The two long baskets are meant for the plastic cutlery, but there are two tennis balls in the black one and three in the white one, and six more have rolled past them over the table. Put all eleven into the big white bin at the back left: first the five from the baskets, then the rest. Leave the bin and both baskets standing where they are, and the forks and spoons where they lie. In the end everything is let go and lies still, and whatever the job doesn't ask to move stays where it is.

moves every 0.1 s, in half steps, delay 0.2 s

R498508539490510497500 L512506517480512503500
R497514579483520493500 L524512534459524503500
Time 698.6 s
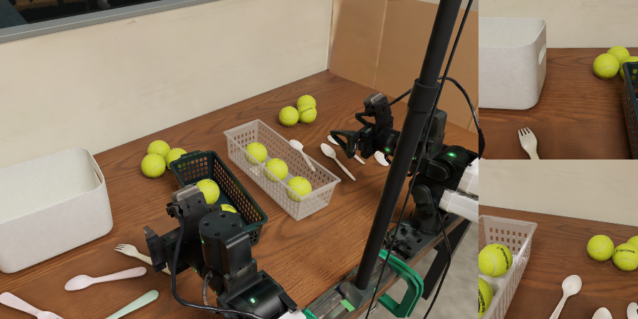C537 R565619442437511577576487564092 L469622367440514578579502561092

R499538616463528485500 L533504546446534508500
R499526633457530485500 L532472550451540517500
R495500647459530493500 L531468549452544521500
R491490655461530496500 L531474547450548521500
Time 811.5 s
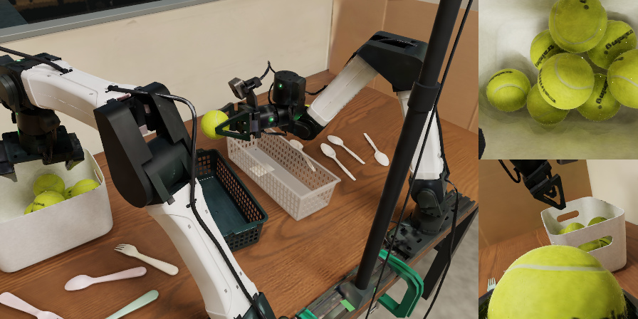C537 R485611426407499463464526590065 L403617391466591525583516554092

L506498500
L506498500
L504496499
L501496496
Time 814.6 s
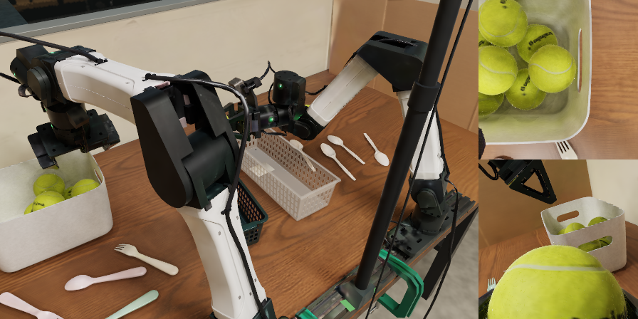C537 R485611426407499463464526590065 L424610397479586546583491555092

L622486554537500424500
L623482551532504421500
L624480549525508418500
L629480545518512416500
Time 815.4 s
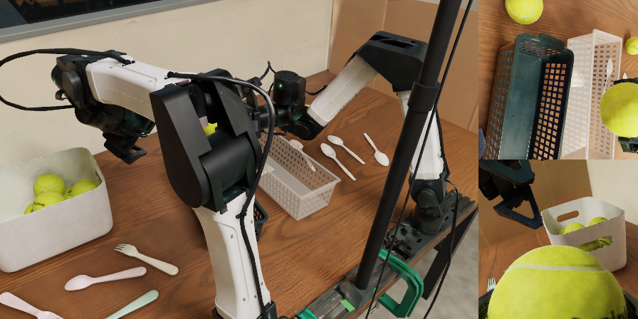C537 R485611426407499463464526590065 L461604410535566567555428542092

L557492538500514456500
L526492527501506472500
L504496518501500483500
L499502515499500485500
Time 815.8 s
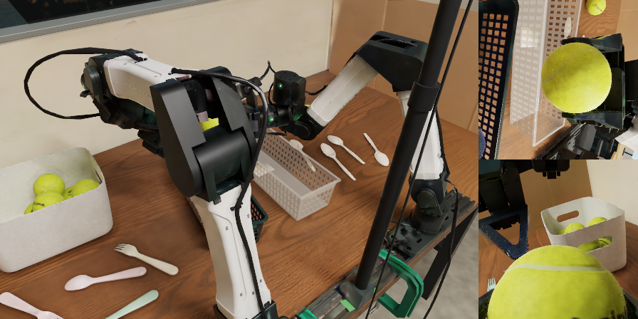C537 R485611426407499463464526590065 L477603415557555561540416538092

L498506513500500487500
L497506516500500487500
L498508511499500490500
L496506508500500494500
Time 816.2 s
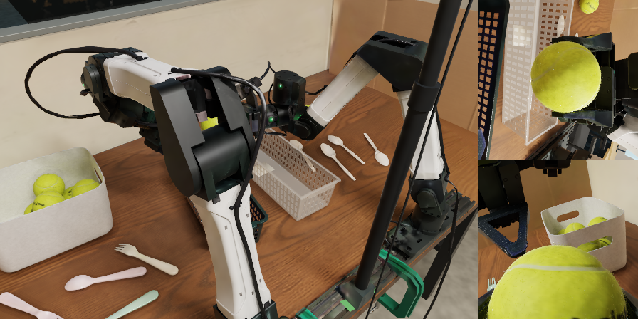C537 R485611426407499463464526590065 L477602415559553561537415538092

hold
hold
hold
hold
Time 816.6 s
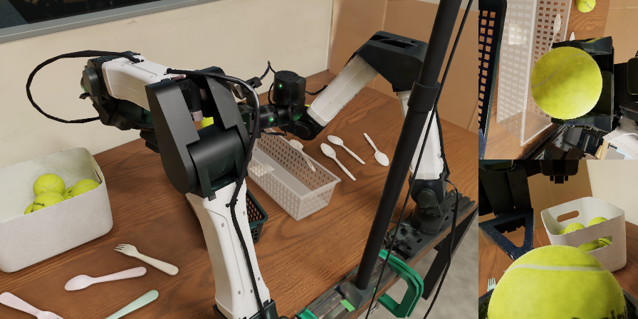C537 R485611426407499463464526590065 L477603417561550561534414538092

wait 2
L521514525
L544528548
L564544550492500496500
L567556536482496491500
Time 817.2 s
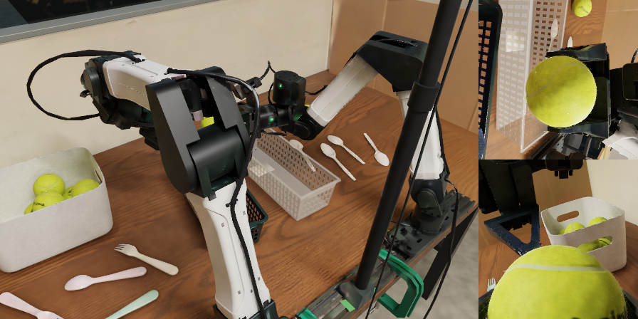C537 R485611426407499463464526590065 L477602420560549563536413533092

L549552526483492493500
L539548521484492495500
L525536506484492497500
L513528495487494498500
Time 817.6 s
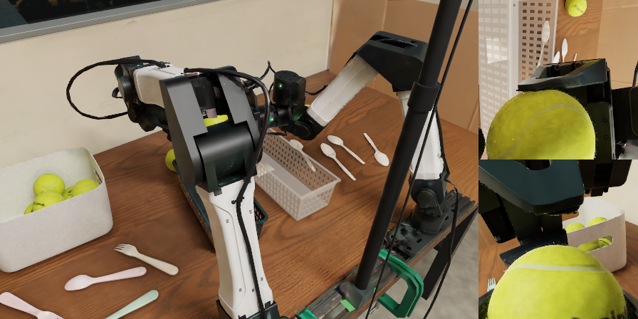C537 R485611426407499463464526590065 L487607429562548562536412532092

L505526490489494499500
L503524490492496501500
L503522490492496503500
L501520491492496503500
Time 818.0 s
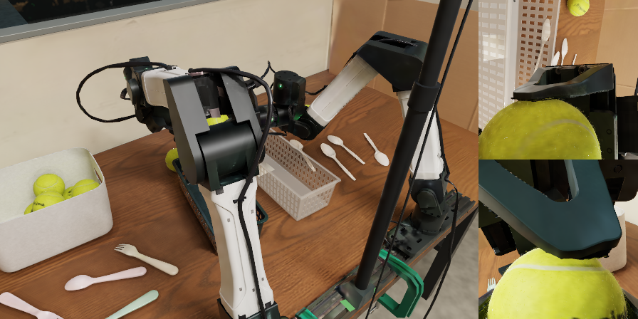C537 R485611426407499463464526590065 L489609431562548562533412535092

L502512493495498504500
L502502495
L503498497
L503494497
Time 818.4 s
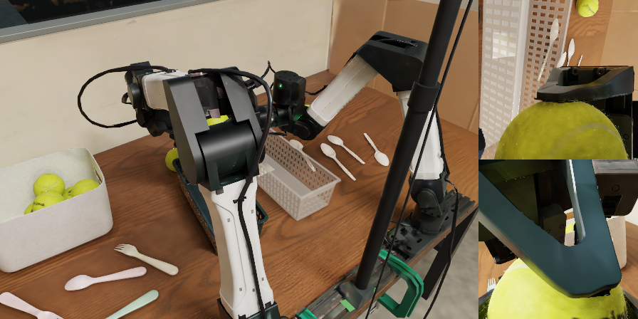C537 R485611426407498463464526590065 L489612430561551561533414539092

L503492497
L501490497
L501490497
L502492499
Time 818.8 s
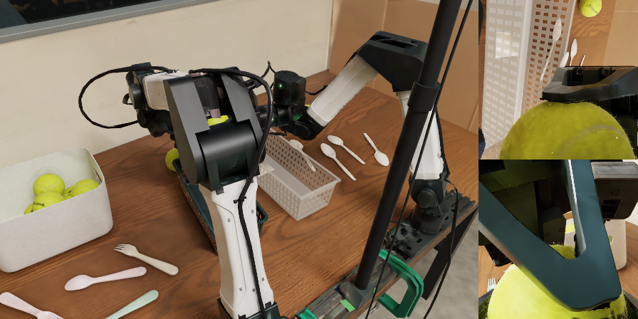C537 R485611426407498463464526590065 L489613430561551561533414539092

L500496500
hold
hold
hold
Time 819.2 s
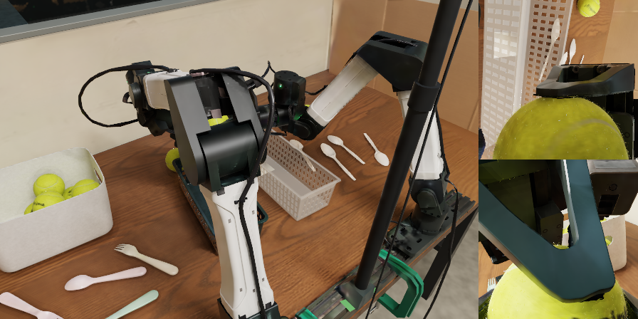C537 R485611426407498463464526590065 L489612430560551561534414539092

L500498500500500500460
L500498500500500500460
L500498500500500500460
L500498500502500499460
L500498500502500499460
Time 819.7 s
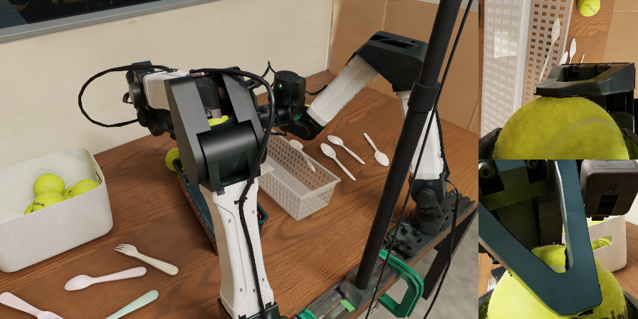C537 R485611426407499463464526590065 L489612429560551561534414539065

L500498500500500500460
R500500500500500500529
R500500500500500500529
R500500500500500500523
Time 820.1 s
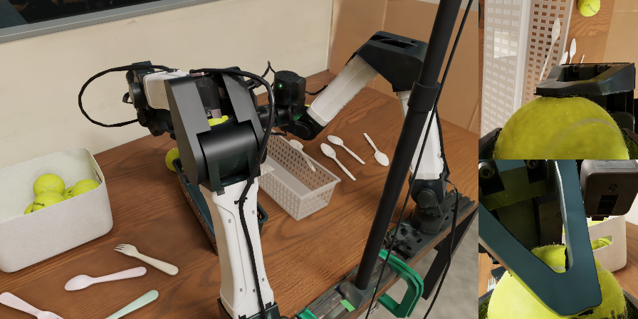C537 R485611426407498463464526590067 L489612429560551561534414539065

hold
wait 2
R534504520499508498500 L475478475501494504490
R570506539499516496500 L448458452502486506490
R602518571496532482500 L407444432505480526490
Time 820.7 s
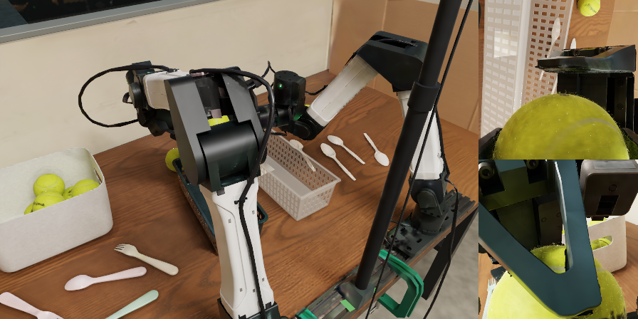C537 R485611426407498463464525590091 L489612429561552560533414540065

R613514597497546473500 L378446421505476545490
R608510607500554468500 L356466431500482563490
R598514608503556465500 L343482443496486575490
R590522609504558461500 L335508455487496580490
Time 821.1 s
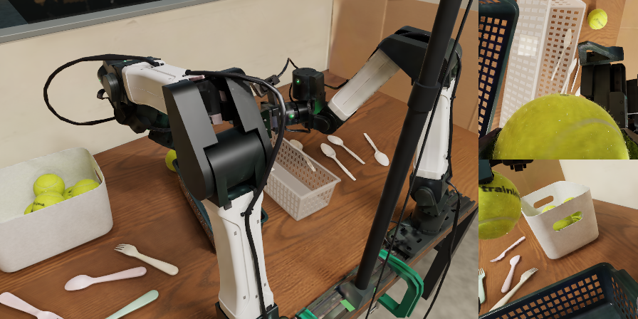C537 R499615437403510478483535592091 L477604417549558565537419546065

R586526610503558459500 L332530458478502579490
R581520614505556458500 L326552466468510574490
R579506621507556458500 L322576468457516567490
R580500623506554456500 L321586466454522562490
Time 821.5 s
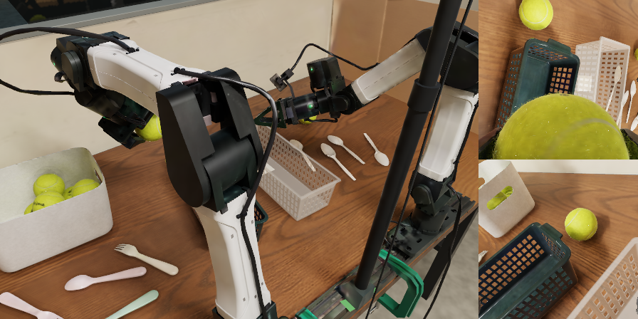C537 R514622452407535504519542589091 L454601408521574563562440550065

R582500622505552454500 L321584464452526558490
R584504622502550451500 L337588462455524549490
R585518621497548448500 L352594464461524541490
R592534623490546444500 L388600468468514524490
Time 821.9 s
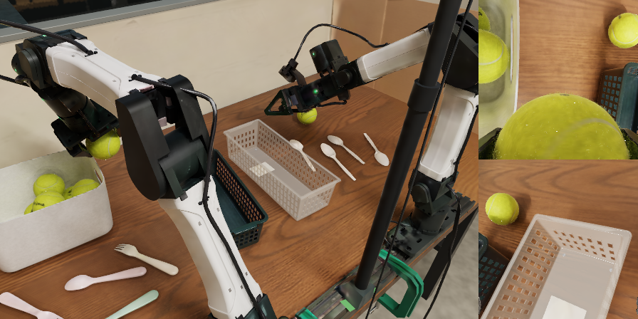C537 R526624469423559524552536578091 L429610404503589545580471552065

R599538623484544442500 L415604474476506510490
R603536628483542443500 L447598482481500500490
R606534631483540444500 L463590489486500496490
R605536627483536449500 L474568492488498496490
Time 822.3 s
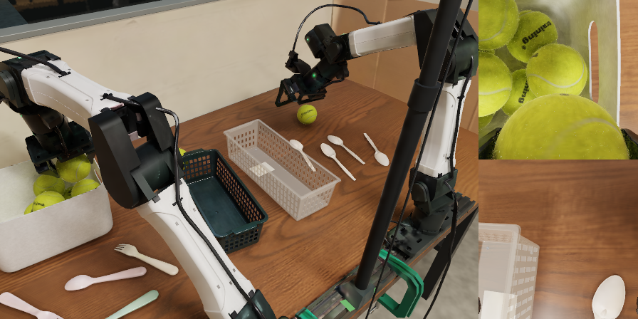C537 R538629487451582530577524560092 L414623400496594533586487549065

R605538623481532451500 L478554493490498497490
R590540604484524459500 L480542492493496498490
R577542590487518467500 L480534492496496499490
R552530554493512479500 L481532494496496499490
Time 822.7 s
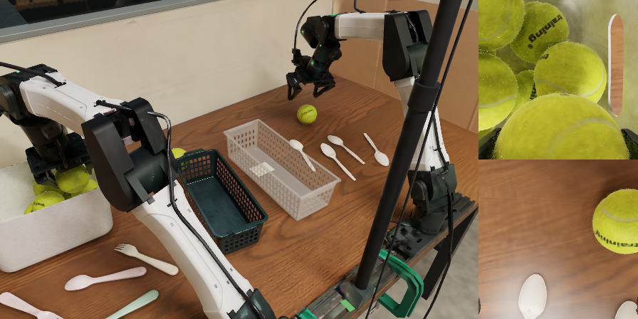C537 R552634506479595523590510542092 L413629400497596529587488548065

R532516527500506487500 L484534491493496498490
R523504507499502492500 L487532492493498498490
R519500500500502494500 L489526493
R517502501 L493508498
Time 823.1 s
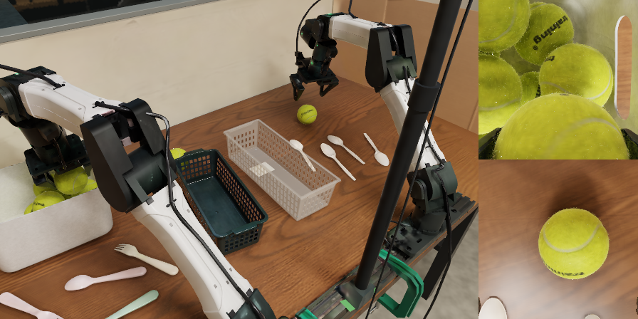C537 R558639515489597520593503536092 L412631400497596528586488549065

R518506498496502495500 L496496501
R516506497 L499496503503500501514
R513504500 L499494503503500501513
R507504502 L501496502502500499512
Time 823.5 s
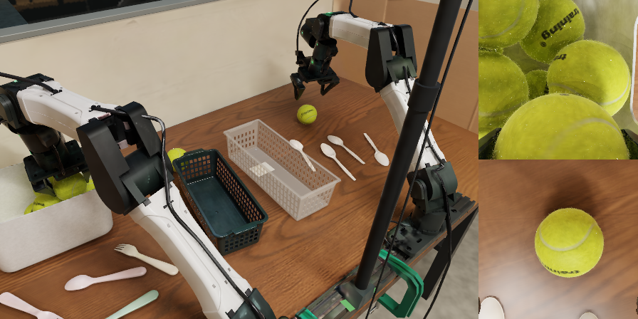C537 R559638515491598520593501536092 L410633399497596527586489550065

R503504501 L504496499
L504496501
L504496501
L504462499510500516500
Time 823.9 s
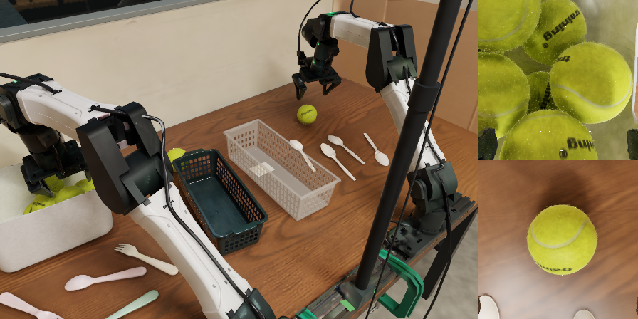C537 R560639515492598520593500536092 L410633399497596527586489550077

L504426494517502532500
L512408485505504547500
L513398481490506558500
L511416477475504563500
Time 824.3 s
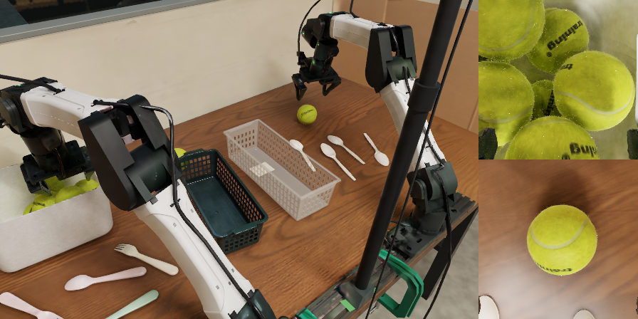C537 R560639515492598520593500536092 L409631399488594532587494549077

L516440478464504563500
L511468475471500544500
L502482474479496526500
L499488477488496515500
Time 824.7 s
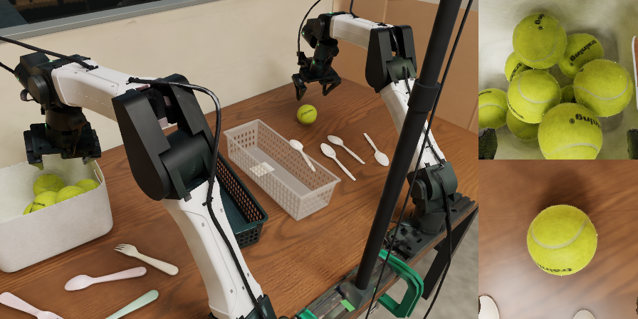C537 R560639515492598519593500536092 L411617399461588528586524544077

L501490483492496509500
L502488489496498508500
L503486490498498507500
L504486492
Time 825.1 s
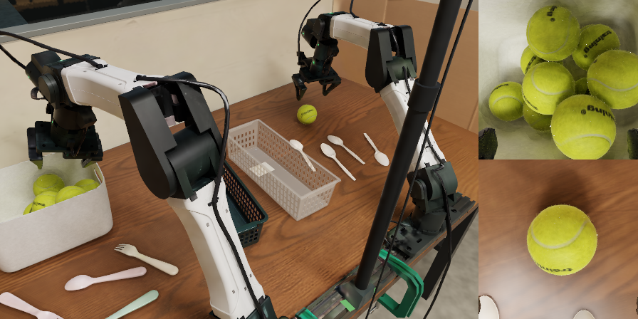C537 R560639515492598519593500536092 L410617397455587522584532543077

L503490497
L502496499
hold
L503504503
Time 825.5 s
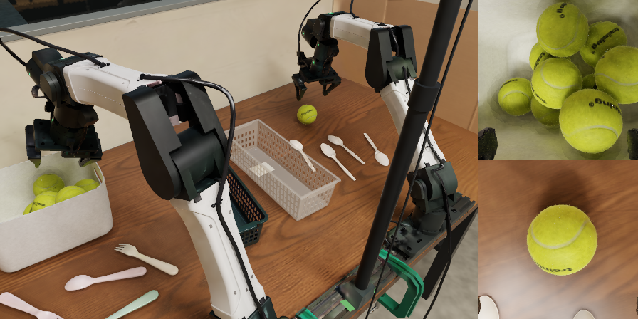C537 R560639515492598519593500536092 L410615395452585521583535544077

L503502503
L503502503
hold
hold
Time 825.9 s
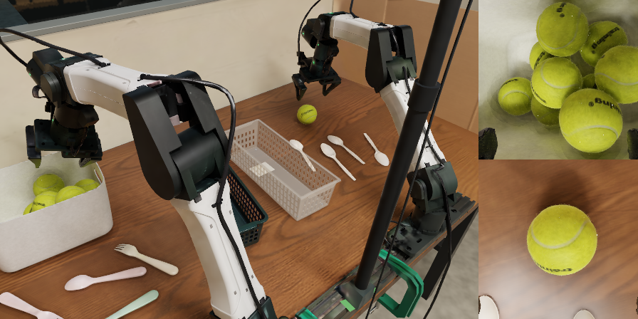C537 R560639515492598519593500536092 L410615396452585521583535544077

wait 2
L531502536508504491500
L562506570513508483500
L596510607523510469515
L609510628530508458515
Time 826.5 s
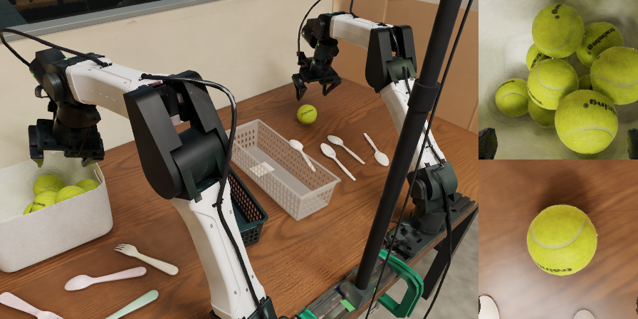C537 R560639515492598519593500536092 L413616398454586522584534542077

L611514640533502447507
L614528643529498437500
L614548643524494428500
L614556643519490426500
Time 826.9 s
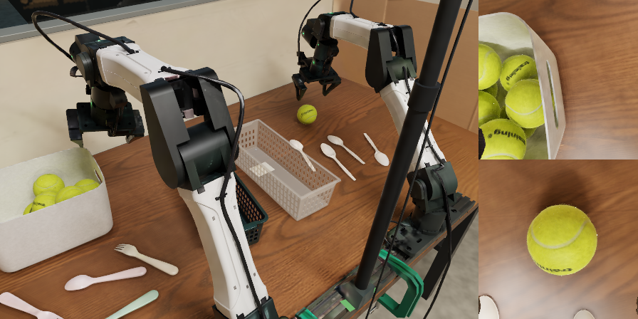C537 R560639515492598519593500536092 L431614416471589535591515539092

L601578630514486430500
L591596617509484434500
L566610588502484442500
L543612566496484451500
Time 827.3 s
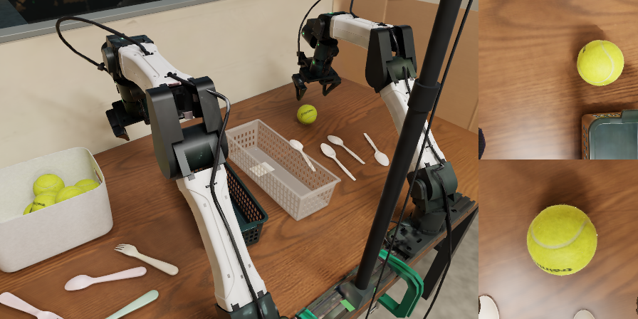C537 R560639515492598519593500536092 L448623438498590543590483540092

L522576539497486465500
L512542523499490477500
L507514515501494485500
L505508513502498489500
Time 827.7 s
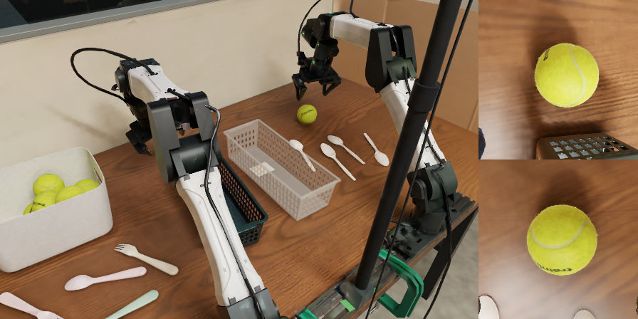C537 R560639515492598519593500536092 L454637446513590541582467547092

L505518509501498489500
L504526505499498490500
L503526503497498492500
L501518502
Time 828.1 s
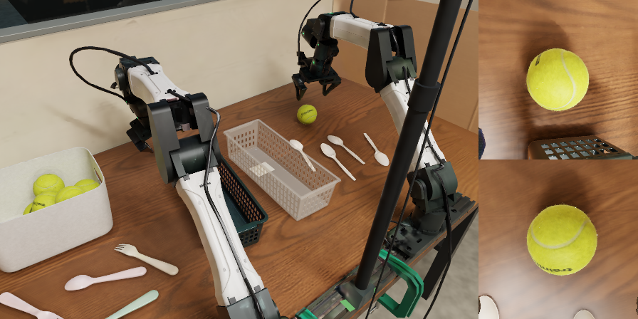C537 R560639515492598519593500536092 L455636448514589543581464547092

L499508503
L496498501
L496494501
L496494501
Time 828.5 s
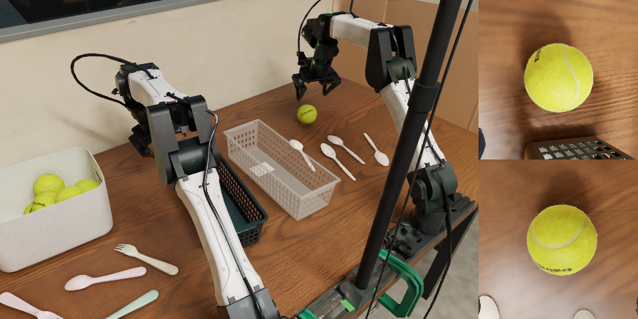C537 R560639515492598519593500536092 L455639448517589542579462548092

L499496503
L499494503
L498496501
L498496501
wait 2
R496536508 L504526518503498501500
R495572516 L507556538
R495596516 L515584533
R499610504492500496500 L525610523490500495500
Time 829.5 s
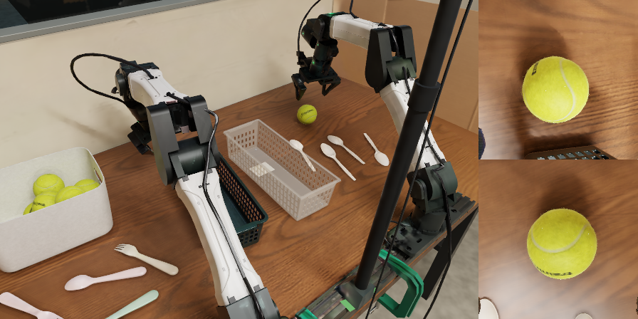C537 R559640517491597522593500536092 L454638451515587547580462546092

R501596502492500496500 L523596518488500496500
R501578502 L518580509488500496500
R501548497 L511558502489500498500
R502530495 L508534497491500499500
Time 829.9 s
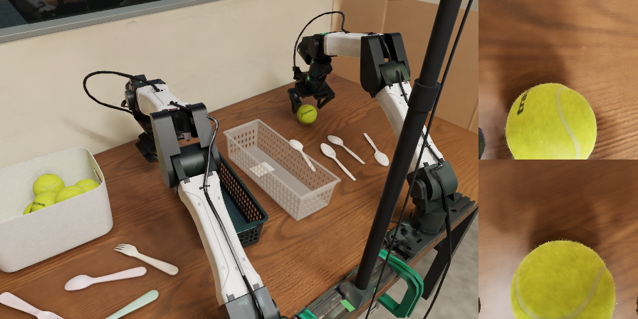C537 R558654520491597521593501536092 L456650457516587546580461546092

R504518492 L505512496
R502514495 L504506499
R502514495 L505510496
R502514495 L504512494
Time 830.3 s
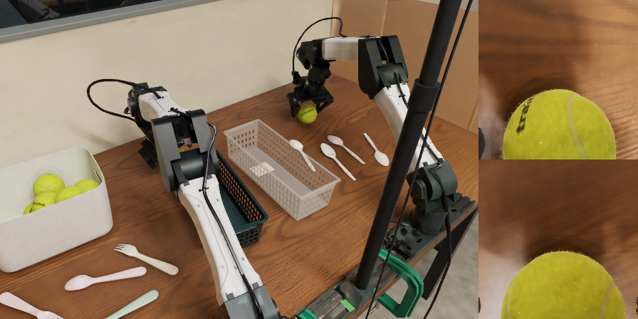C537 R558657520492598520593501536092 L457655457517588545579461547092

R502514493 L504514494
R502510495 L503512497
R503504497 L501508497
hold
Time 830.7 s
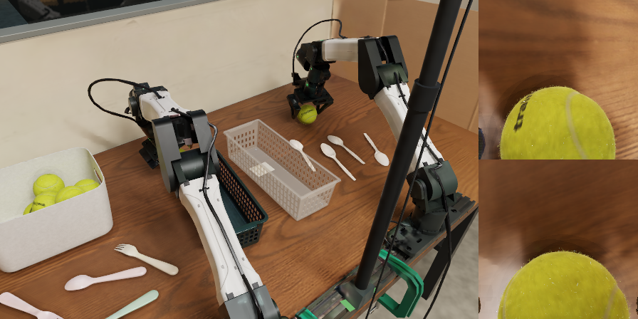C537 R558659520492598519593501536092 L457656457518589543579461547092

hold
hold
hold
R501498502502500499460 L500500500500500500460
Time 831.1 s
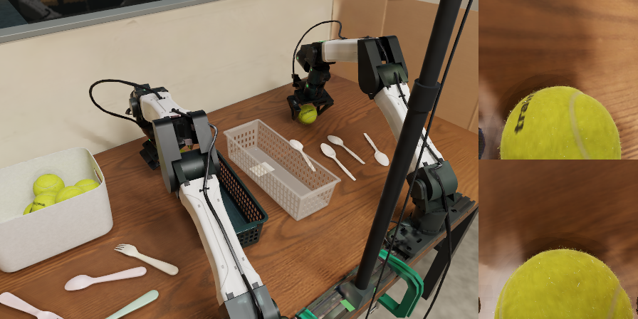C537 R559659519492598519593501536092 L458656456517589542579462548092

R501498502502500499460 L500500500500500500460
R500496500500500500460 L500498500500500500460
R497494499501498502460 L500498500500500500460
R498494501501498502460 L500498500500500500460
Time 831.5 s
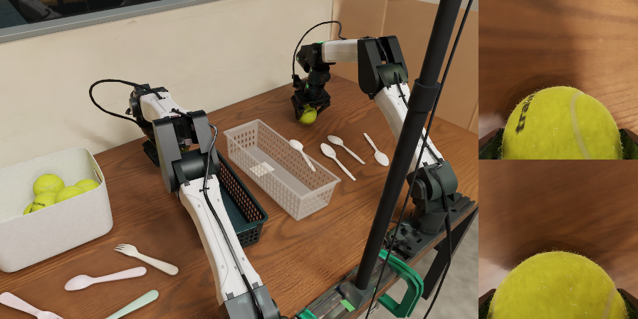C537 R559660520493598519594500535065 L457656456517589542579462548064

R497496499501498502460 L500498500500500500460
R496450499511500507490 L500454500512502504490
R496406499521500512490 L501408502524502509490
R481358481524496521490 L500352500532508514490
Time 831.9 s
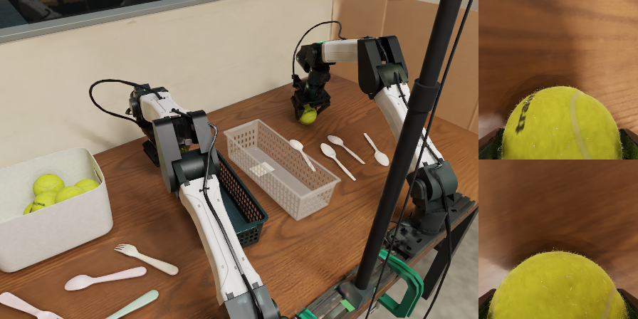C537 R559660519493598520593500536065 L457656456517589543579462548064

R463314471529492528490 L500300500536516517490
R429316442532482540490 L488266502543520526490
R403344413533474548490 L481260494546524529490
R382394375528462552490 L445286470542518530490
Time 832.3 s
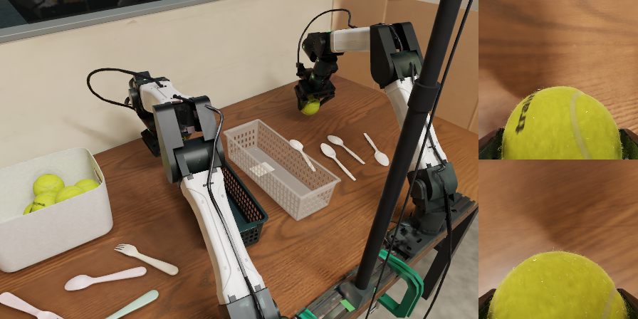C537 R558645516485595529593503537065 L458643456513586550582462542064

R368430355522454554490 L410312442536512530490
R373448349519448557490 L374362416525504530490
R378450351519446557490 L361400402518502528490
R382446352516444558490 L363430396513500525490
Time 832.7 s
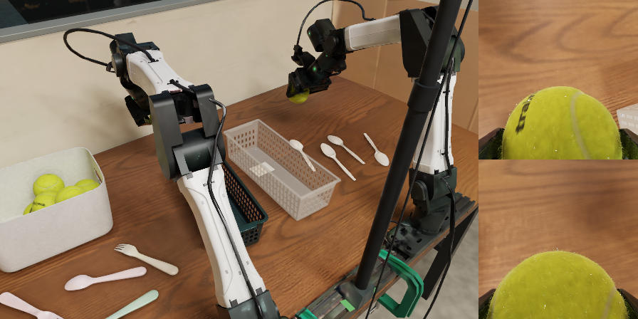C537 R543630500457580542582515555065 L449618451507579561589467532064

R384444351514442559490 L370444396508502525490
R388444352511438557490 L376456396506500523490
R392448351506436555490 L377464398506500523490
R395450348503434554490 L386490414508502523490
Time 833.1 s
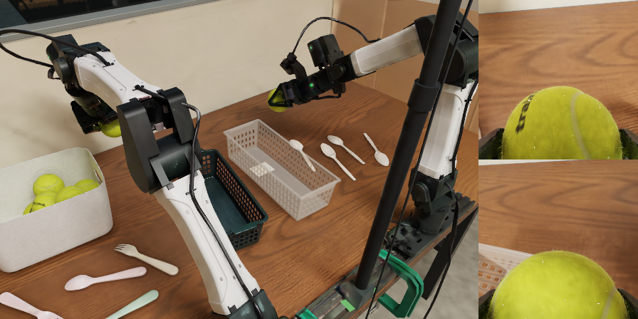C537 R525625480426556537558526578065 L424615434496579562589475538064

R398450344503432552490 L398520425504502518490
R399456340499430547490 L437556452501506510490
R401472339495428540490 L471586470499508503490
R406490342490430533490 L495590485499508496490
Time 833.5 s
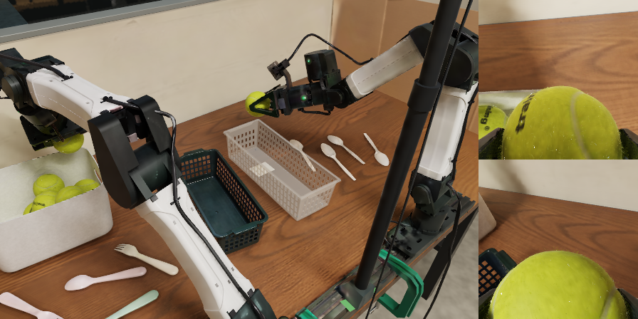C537 R508616460405526514521526594065 L403616419484577562589484543064

R412492346488432527490 L508574493501508496490
R423490366488440521490 L508534499504508499490
R429478385491448518490 L508510497504506499490
R452472428494466513490 L504494501505506502490
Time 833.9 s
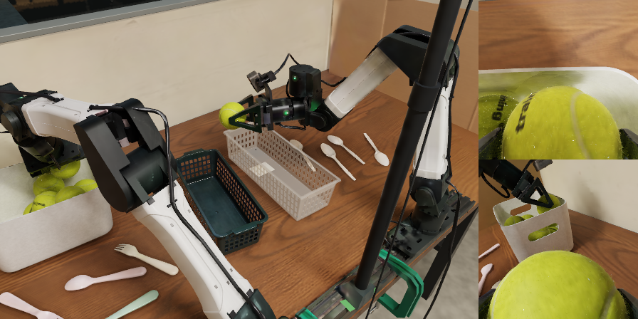C537 R493614438402506481483524595065 L401631417485579560589484543064

R473476458496480506490 L504492501505506502490
R487480481497488503490 L506492498504506501490
R489480485497492503490 L506490498504506501490
R487482487497492503490 L504488499504506501490
